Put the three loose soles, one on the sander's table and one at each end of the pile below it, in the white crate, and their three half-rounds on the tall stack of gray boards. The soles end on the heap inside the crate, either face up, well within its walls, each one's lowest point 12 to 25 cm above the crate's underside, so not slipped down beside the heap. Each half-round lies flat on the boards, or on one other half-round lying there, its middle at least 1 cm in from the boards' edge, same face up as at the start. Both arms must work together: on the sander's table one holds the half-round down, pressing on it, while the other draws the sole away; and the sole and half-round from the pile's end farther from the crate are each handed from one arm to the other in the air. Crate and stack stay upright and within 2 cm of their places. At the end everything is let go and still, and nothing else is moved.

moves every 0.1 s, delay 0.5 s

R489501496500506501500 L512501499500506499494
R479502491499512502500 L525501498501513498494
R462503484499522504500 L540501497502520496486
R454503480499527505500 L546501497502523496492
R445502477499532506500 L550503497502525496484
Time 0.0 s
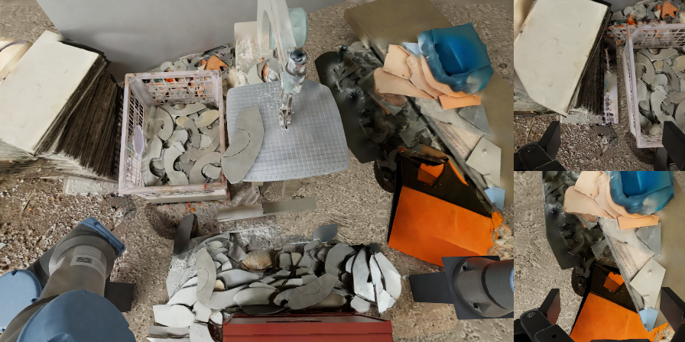C568 R670616347499589545600500503087 L364616340498589546600501502087

R462501484500522504500 L531501498501516498491
R460502483499523504500 L531501497502516497492
R474502489500515503500 L518500498501509498500
R457502482499524505500 L532501498501516497492
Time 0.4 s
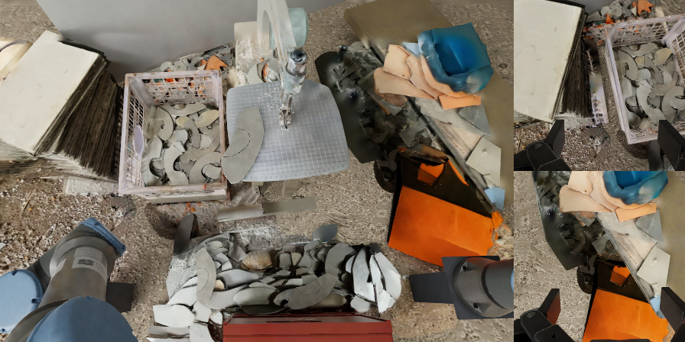C568 R661618343504590544599503484087 L374617339509588546599498485077

R451503479499529505500 L536501497501519497492
R433504472498538507500 L550502496502526496483
R434505472498538507500 L549502496502525496491
R434505472499538507500 L549502496502525495483
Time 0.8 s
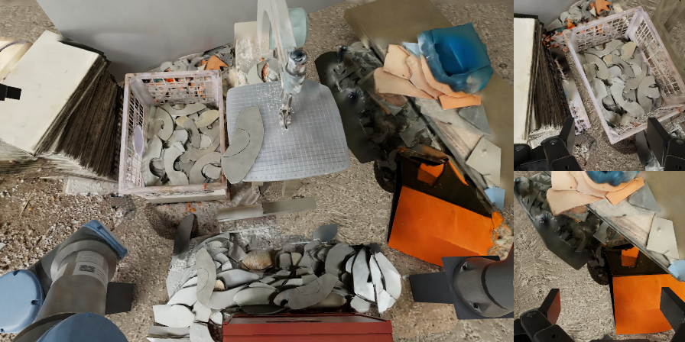C568 R645619336512591540589508454087 L387617338523587544593494463065

R434505472499538507500 L548501496502525495491
R434505472499538507500 L549501496502525495483
R434504472498538507500 L549502496502525496491
R434504471498538507500 L549502496502525496484
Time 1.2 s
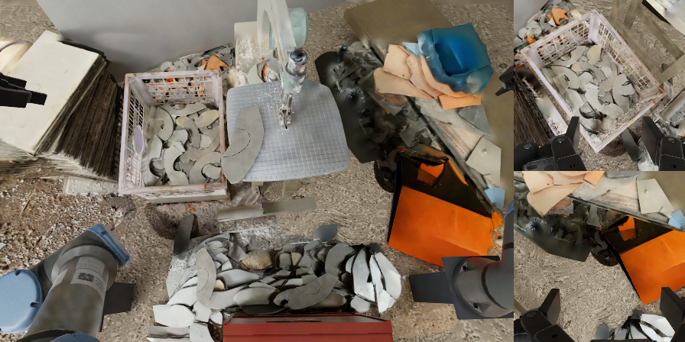C568 R626620328520592533564513424087 L401618337538585538580491440052

R434504471498538507500 L548502496502525496491
R433505471498538507500 L549502496502525495484
R433505472498537507500 L548503495502525495491
R432505473498538507500 L548504495502526495483
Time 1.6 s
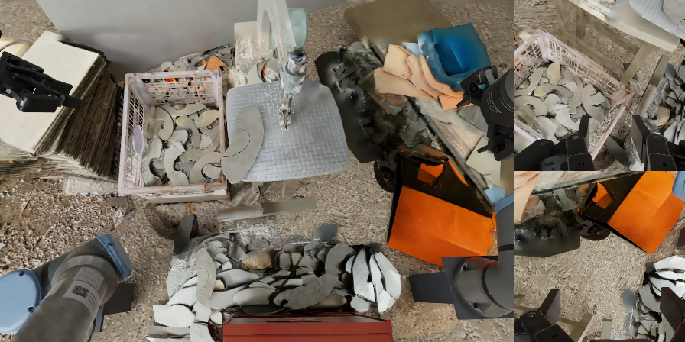C568 R601622318525595520519516403087 L419619335553581525556489418035

R433505474499538507500 L548505495502526496491
R433506478498538507500 L548507496502525496485
R433506482498537507500 L547507495502525496493
R433508489498537507500 L546509495502525495494
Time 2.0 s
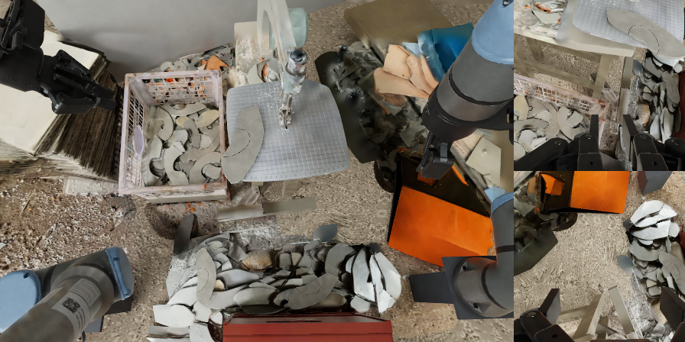C568 R577623308522597506470513405087 L437620333563577508527489404019

R432508493499537506500 L546509495502525495500
R430510502502536504500 L546511495502525495500
R428511507504534502500 L546511495502525496500
R428513516505533501500 L546513495502526496500
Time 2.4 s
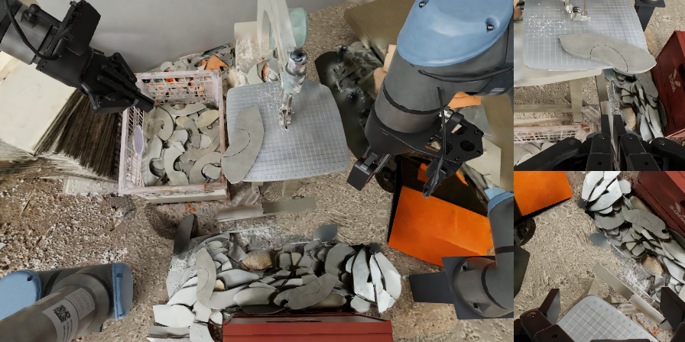C568 R552626299514599495428506431087 L454622331566574489494490401003

R429514520505532500500 L545514495502525496500
R435513524505529500500 L540514496502522496500
R442513525504526500500 L534512497501519496500
R456511522503520500500 L519507498501511498500
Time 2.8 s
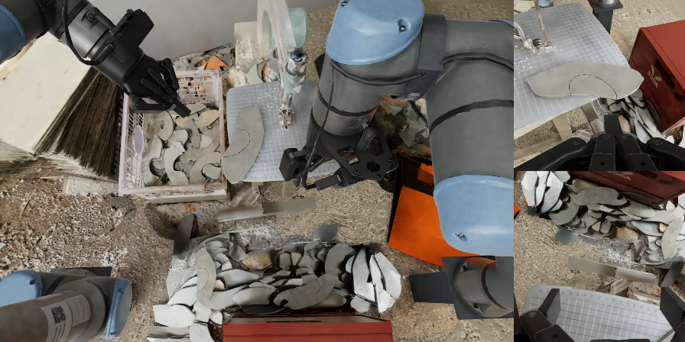C568 R527629298503600492404501471087 L471626329564570469462494408000

R464509518502516500500 L508503499500505499500
R482505510502509500500
R492502505501504500500
hold
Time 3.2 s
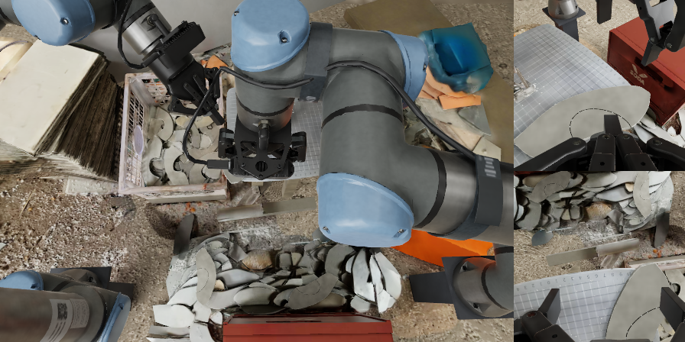C568 R502633305501600497400501510087 L487631327556568453436499423000

hold
hold
hold
R501513499 L504511498501499501500
